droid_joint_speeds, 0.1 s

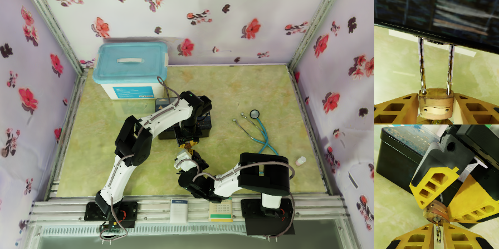R joints 79 103 30 42 64 -3, 217 -6 76, 95 19 -24, 29 -81 52, 6. L joints -47 128 112 -84 8 -60, 249 3 75, -23 4 -97, 23 -97 -10, 29. Camera -152 11 960, 49 -1 -87, -2 -100 0

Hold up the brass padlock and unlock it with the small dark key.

[0.02, 0.01, 0.02, -0.05, 0.02, 0.03, 0.80, 0.01, 0.00, 0.01, 0.01, -0.02, -0.01, 1.00]
